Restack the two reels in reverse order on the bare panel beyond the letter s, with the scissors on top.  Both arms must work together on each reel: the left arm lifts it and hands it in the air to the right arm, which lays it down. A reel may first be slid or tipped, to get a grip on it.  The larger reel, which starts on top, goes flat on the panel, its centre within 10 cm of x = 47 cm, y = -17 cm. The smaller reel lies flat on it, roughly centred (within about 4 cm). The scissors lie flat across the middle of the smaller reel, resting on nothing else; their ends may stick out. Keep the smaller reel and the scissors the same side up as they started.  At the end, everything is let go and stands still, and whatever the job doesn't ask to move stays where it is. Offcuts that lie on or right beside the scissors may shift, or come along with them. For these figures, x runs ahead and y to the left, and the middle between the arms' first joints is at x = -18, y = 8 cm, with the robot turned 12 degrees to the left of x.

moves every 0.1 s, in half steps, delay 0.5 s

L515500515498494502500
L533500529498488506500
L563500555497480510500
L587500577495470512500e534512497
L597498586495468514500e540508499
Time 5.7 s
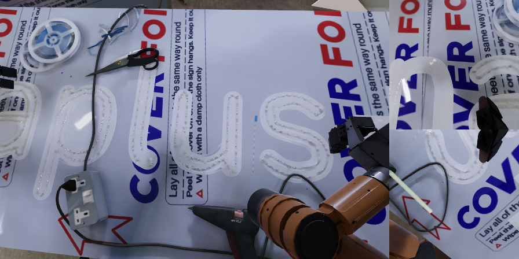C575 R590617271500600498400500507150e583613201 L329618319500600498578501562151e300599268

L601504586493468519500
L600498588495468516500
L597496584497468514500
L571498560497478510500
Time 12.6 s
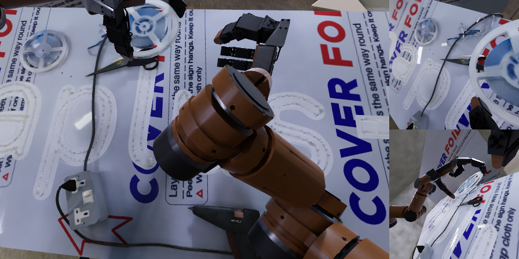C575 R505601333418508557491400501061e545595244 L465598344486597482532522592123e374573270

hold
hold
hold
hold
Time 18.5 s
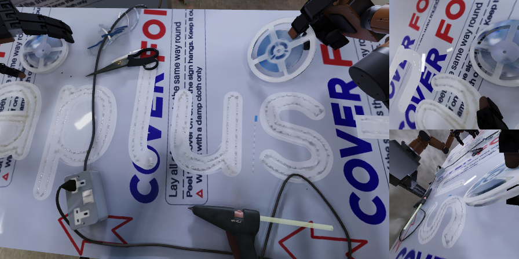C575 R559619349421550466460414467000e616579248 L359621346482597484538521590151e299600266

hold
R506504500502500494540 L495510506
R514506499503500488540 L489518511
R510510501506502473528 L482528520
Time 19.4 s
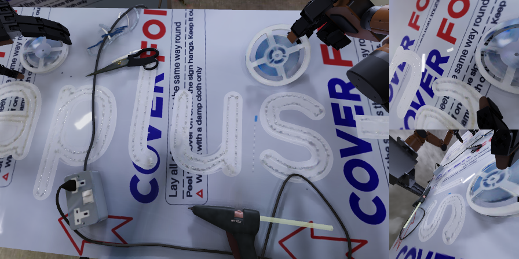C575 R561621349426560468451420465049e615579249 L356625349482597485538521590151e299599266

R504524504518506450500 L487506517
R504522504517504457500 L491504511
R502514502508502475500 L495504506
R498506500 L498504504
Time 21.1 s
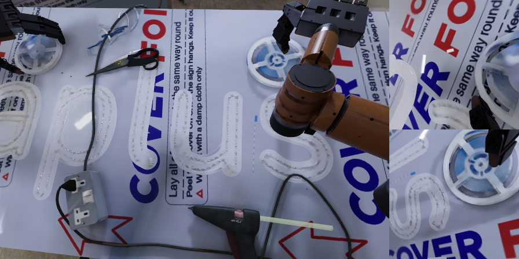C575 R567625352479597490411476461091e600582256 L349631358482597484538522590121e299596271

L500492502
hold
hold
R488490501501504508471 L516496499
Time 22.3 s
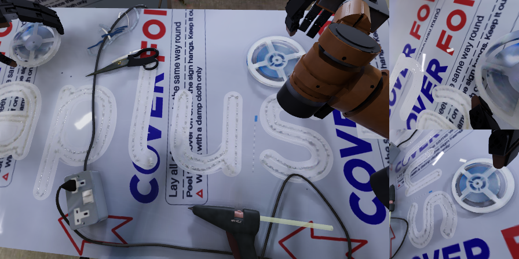C575 R560612354448586496418449475062e596579260 L363617356483597483537522590121e303594274

R395482464506532548500 L623468486e591492509
R390494455506532548500 L623472486500500498500e597488504
R387502447506532548500 L625472486
R387508443504530546500 L625474486500498498500
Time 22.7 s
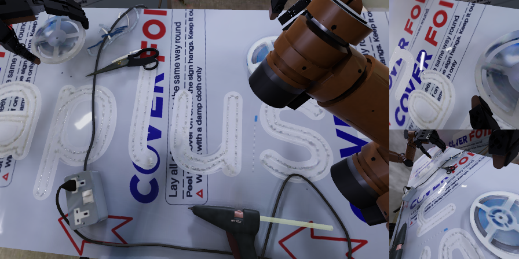C575 R541602353423561518437423491061e580582262 L389610353484597483536522591121e317594277

R389510443504530544500 L627474484
R418510455503520532500 L627478484500498498500
R445508468502510520500 L625480484
R475502486501506510500e500498502 L625482482
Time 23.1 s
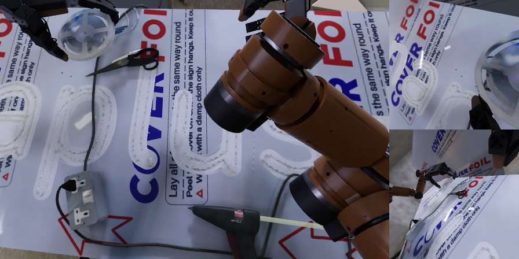C575 R519600344414527543469405499062e562588257 L416605350485597483534522591121e335590278

R494502497e518490519 L627482482500498498500e591446481
L621484484e581438483
L615484483
L583486487500500500500
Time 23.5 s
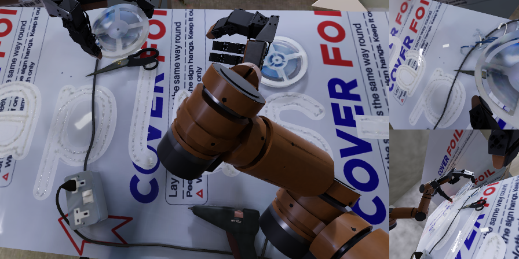C575 R501601335418504558494400499062e550593250 L443601347486597482532522592121e354583277

Re517490517 L555490491
Re518490519 L526496496
L506496498e496498504
hold
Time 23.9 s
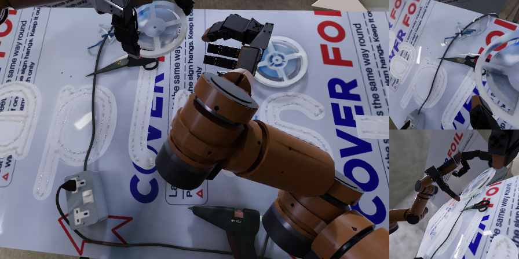C575 R500601335419504558495400499062e551592251 L468598345487598482531521593121e370571274

hold
hold
hold
hold
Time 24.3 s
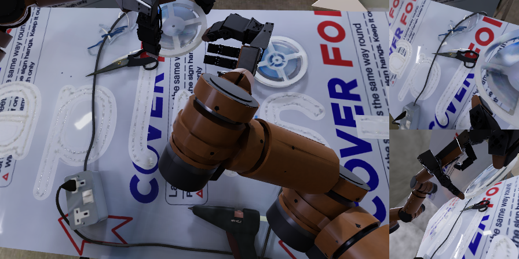C575 R500601335419504558495400499062e552591252 L475597343487597482531522592121e376564274

hold
hold
hold
R489500507
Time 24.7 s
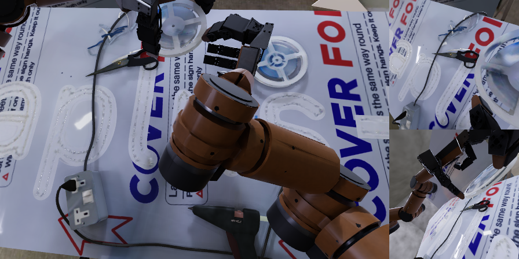C575 R500601335419504558495400499062e553591252 L475596344487598482531521593121e376563274

R477500516
R462500527
R453502536e476462526
R460500529e484462525
R474498522
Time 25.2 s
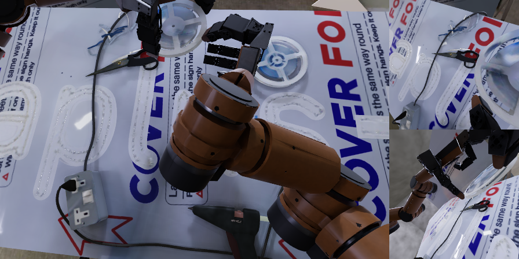C575 R500601336419504558495400499062e552590253 L475596343487598482531521593120e376563274

R485498511
R494498502
hold
hold
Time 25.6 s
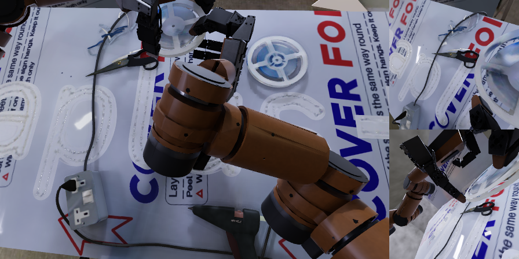C575 R491602342419504558495400499062e548585256 L475596343487598482531521593120e376563274

hold
R496502502500500500460
R494502504500500500460
R494500504500500500481
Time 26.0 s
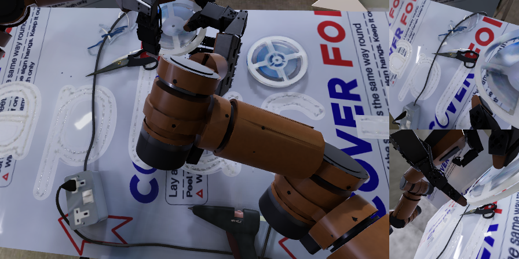C575 R489602343419504558495400499062e546582257 L475596343487598482531521593120e376563274

R494500502500500500481e507486513
Re509488511
R502498502
hold
hold
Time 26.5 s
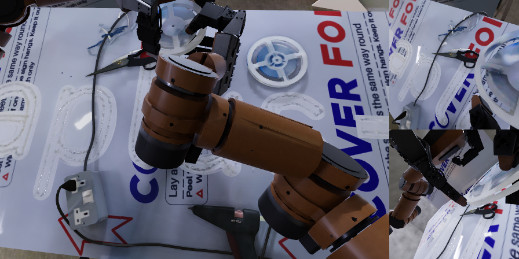C575 R489602344419504558495400499005e546582258 L475596343487598482531521593120e376563274

L495500488500498500532
L488500477500498500532
L489498483502500500510
L495494492e483506509
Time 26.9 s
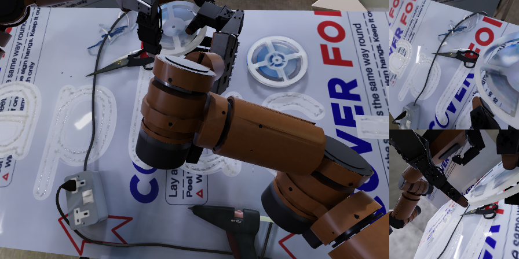C575 R488602344419504558495400499000e547581259 L475596343487598482531521593121e375564274

R522500500500492496500e535500513 L498472498e490486519
R542500503501484492500e562506517 L496452502
R585500505503472486500 L481474508504506502500
R615502505502462480500 L463504513508510501500
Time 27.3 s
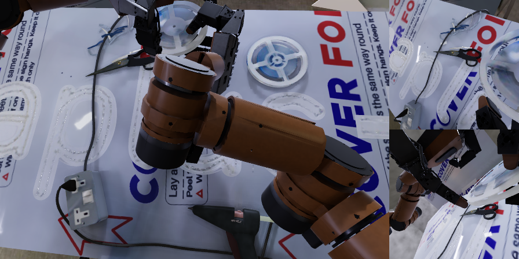C575 R488602344419504558495400499000e548581259 L474596340488598482531521593151e374567273

R635502509502458478500 L426528522514518503500
R639504511502454478500 L394540531521528506500
R642508515504452476500e646498468 L380556534521530508500
R640514515504452476500e629490459 L382566534521528506500
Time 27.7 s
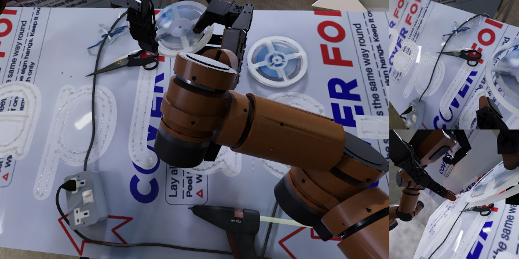C575 R497602344412509546488401497000e562582261 L472590340487598484533520592150e370568276

R630520515504452478500 L390574533519526507500
R628526518504452474500 L398576528516524505500
R610526517502452474500 L425556518512516503500
R590524517502452476500 L453540510506510503500
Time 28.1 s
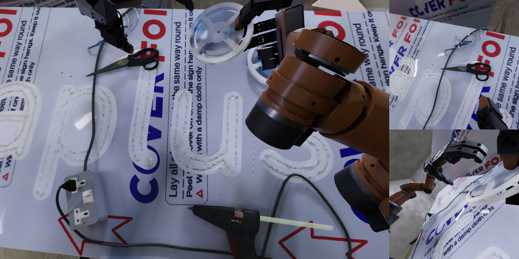C575 R525603345404527510472405488000e593582259 L452597346481598502550508586150e355577280

R563530515503476488500e519492490 L478518506502506502500
R545536510e509512483 L494504502
R520534500
R506524500
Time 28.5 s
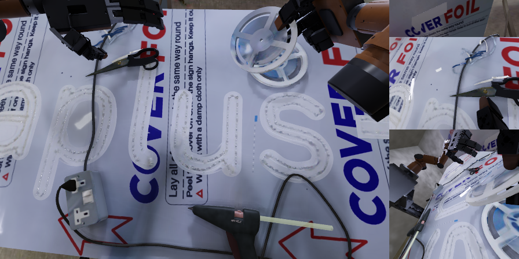C575 R550609348415545474462412473000e613577252 L432611352479596519564499577150e339585281

R500512500
hold
hold
hold
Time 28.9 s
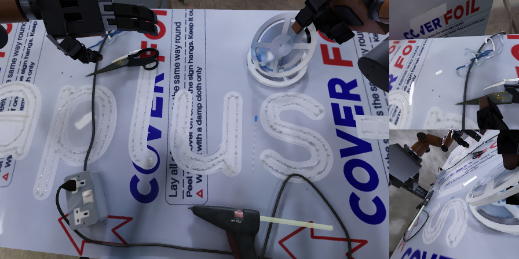C575 R560616350420550466460414468000e618575250 L429614353479596520566499575150e337587281

R502500498502500494540 L493514509500500500460
R502500494503500488540 L485530517500500500460
R502504496508502473528 L478554524500500500487
R502510502511504461509 L472574528500500500489
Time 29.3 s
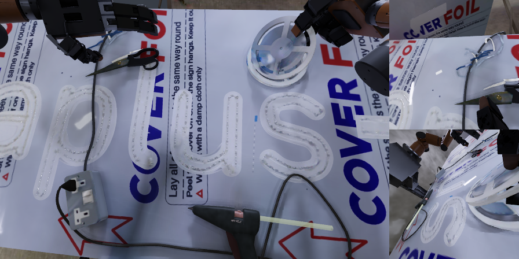C575 R560617350420550466460414468000e618576250 L429613353479596520566499575150e337587281

R500516502514504451500 L485560511
R502518504516506445500 L500538496
R502522504518508444500 L502518496
R504522504520508444500 L502504498
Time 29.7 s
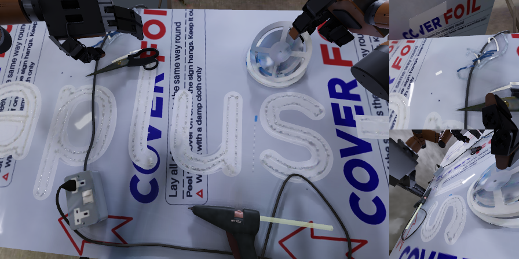C575 R561618349426560468450420465049e616576251 L426620357479595522566498575099e337587280

R504524504516506451500
R504522506517504457500
R502512502510502475500
R500504498
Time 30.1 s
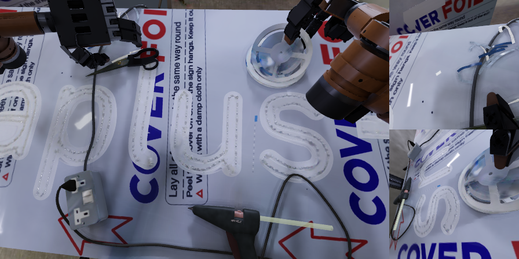C575 R563621350455587481422451461051e608578255 L424629358479596521566498575099e338589279

hold
hold
hold
R508498501500500498540 L515500489500496500500
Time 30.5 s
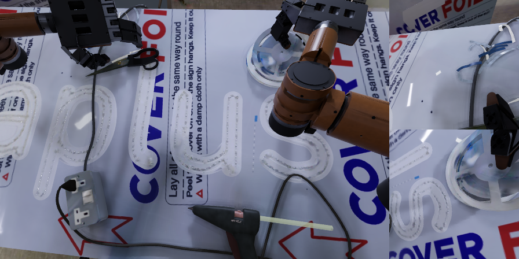C575 R564625351482598492410481460052e599580258 L424629358479596521566498575099e339589279

R514496505502500496540 L530500479
R517482509498500506513 L546502468500494500500
R519472509493500515500 L557500463500492500500
R521460510491500519500 L559500461500494500500
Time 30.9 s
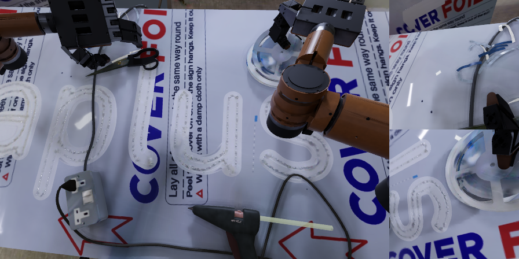C575 R564625351483598492410481460052e598580258 L424629358479596521566498575099e339590278

R521456510492500521500 L559500461500494500500
R511472507497502512500 L559500459500492500500
R502492504 L559500459500492500500
L559500461502494500500
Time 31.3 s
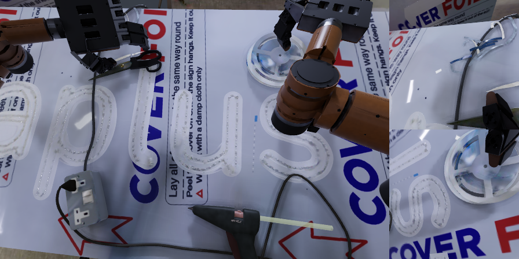C575 R567622352479597490411477461091e601579258 L433629352478596519562499579099e342592274

L559500461500494500500
L559500461500492500500
L561500461502492500500
L551500466500494500500
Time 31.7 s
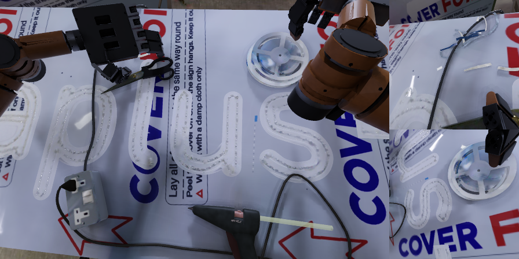C575 R570617354470595487413467463091e605576258 L446629344477596517557499582098e348594269

L540498473
Re496510496 L521498486
Re496510496 L506500496
hold
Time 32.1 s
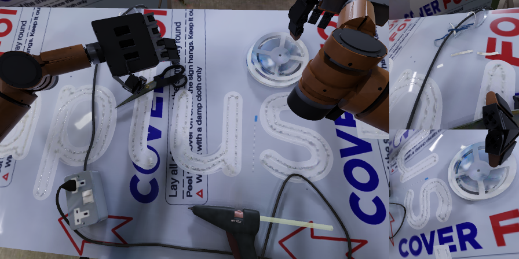C575 R570617354470595487413467463091e605576258 L459629336476596517552498586098e356594264

hold
hold
hold
hold
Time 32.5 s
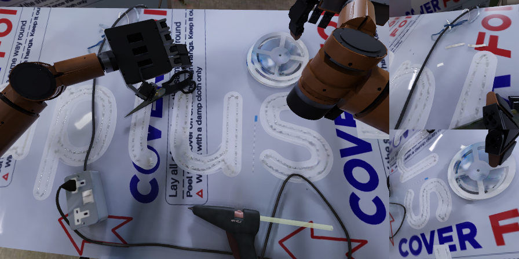C575 R570617354470594487413467463091e604576258 L464629332476596516551499586098e360593261

hold
hold
R486496495502494498473 L496484504
R471494490502488494473 L493466511
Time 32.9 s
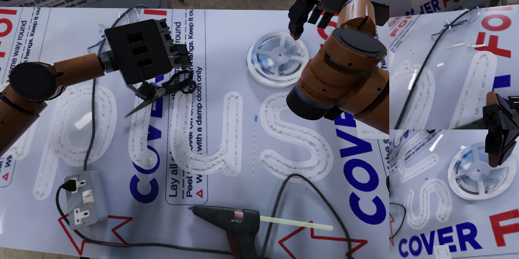C575 R570617354470595487413467463091e604577258 L464629332476596516551499586098e360593261

R440490483503476488500 L460448525
R414484477507464485500 L428438532
R399484472507460483500 L401450536
R395484468506458479500 L383460536
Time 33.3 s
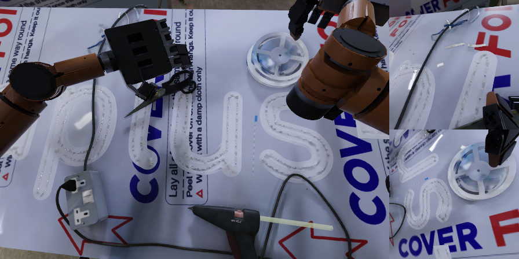C575 R568616353471595487414468461064e604577258 L464628332476596515551499586098e359593262

R389484469508456479500 L379466536
R389486469508456479500e468514505 L381466536
R389494469506456479500e464516503 L380466534
R387500467507456481500 L378466534
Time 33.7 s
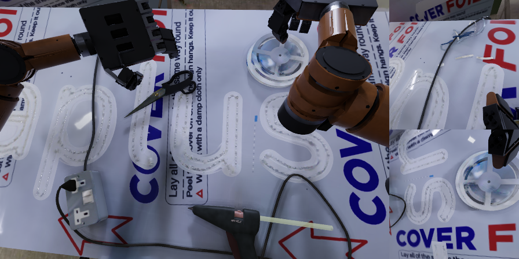C575 R552613349486598485423479440064e602578259 L450616338476596515551499586098e352594266

R389506467507454481500 L384468534
R391514469506456479500 L390468531
R391520469508456479500e458512503 L420478523e456496508
R391524469508456479500e456514502 L447486516e476500502
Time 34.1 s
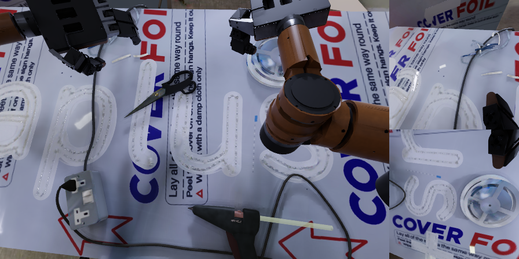C575 R528611342507599489445495417064e596579260 L424609345476596516551499586098e334595273

R393532469507458481500 L474492506
R393534471507458481500 L492498503
R403532472507462481500
R412526475507464483500e452508500
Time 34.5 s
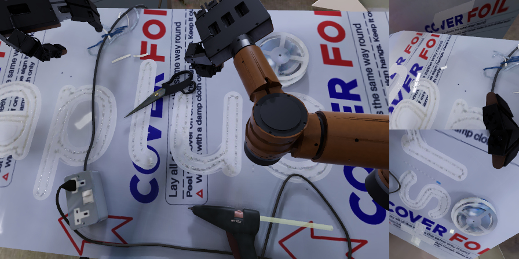C575 R504613335525597501477506403063e588579263 L402602351476596516551499586098e320594277

R436518483505474488500e463514493
R459514485502484494500
R479506494500492498500
R496500500
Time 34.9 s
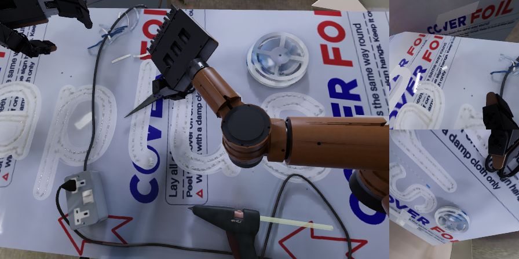C575 R482621329536592515510512401063e579580263 L399602351476596516551499586098e318594277

hold
hold
R504512500500502500500
R508524499500504500500
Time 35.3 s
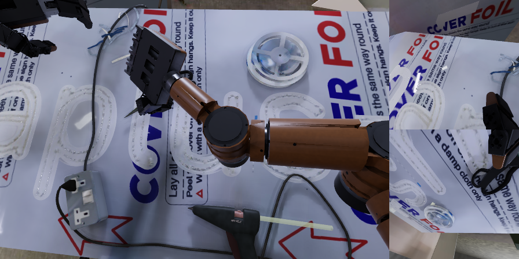C575 R472624326539589522525513404063e573581263 L399602351476596516551499586098e318594277

R506528498
R502526500
R500520500e497522482
R500514500e497520484
R500508498
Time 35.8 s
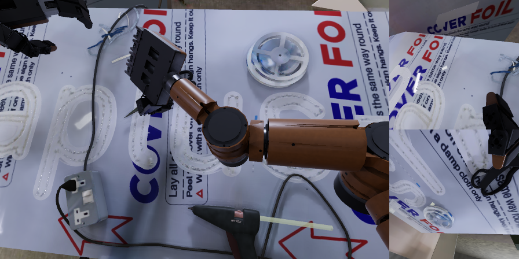C575 R472626326539589522523513404063e573582262 L399602351476596516551499586098e318594277

hold
hold
hold
R500502500500500500491
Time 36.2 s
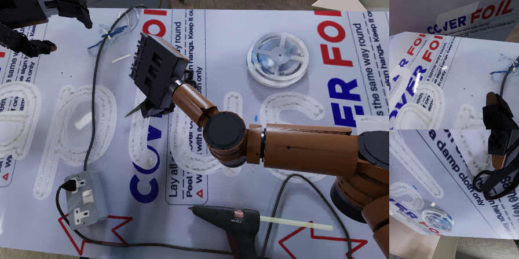C575 R473630326540589522523513404063e573585260 L399602351476596516551499586098e318594277

R500504500500500500491
R500504500
R500504500
hold
hold
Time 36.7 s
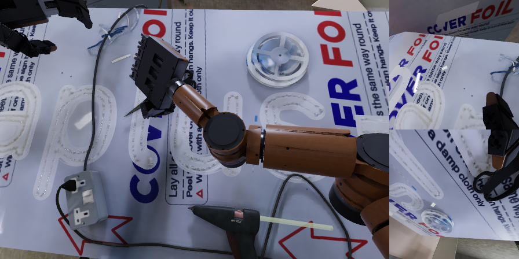C575 R473630326540589522523513404055e573586259 L399602351476596516551499586098e318594277

hold
hold
R500502498500500500469
R500502498500500500469
